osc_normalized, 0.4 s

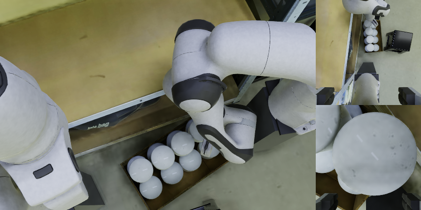R 41 -200 182, -8 -13 -99, 76 -65 3, 78. L 8 211 905, 2 1 -100, -99 -13 -2, 78. Camera -130 93 1409, 28 -10 -95, -34 -94 0

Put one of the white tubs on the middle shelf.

[0.041, 0.047, 0.006, 0.000, 0.000, 0.000, -1.00, 0.000, 0.000, 0.000, 0.000, 0.000, 0.000, -1.00]
